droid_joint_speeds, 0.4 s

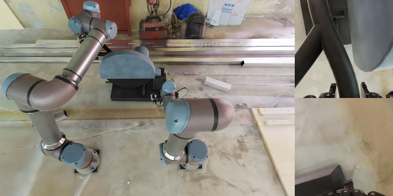R joints 91 -85 141 -160 -89 -65, 418 -188 40, 26 2 -97, -89 41 -23, 0. L joints 67 -73 66 -75 -85 -102, 593 254 348, -10 15 -98, -98 18 12, 40. Camera -191 -41 1084, 52 -2 -85, -3 -100 1

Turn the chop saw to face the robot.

[-0.04, 0.02, -0.02, -0.01, 0.02, -0.01, 1.00, 0.01, -0.02, 0.02, 0.03, -0.03, -0.10, 0.54]
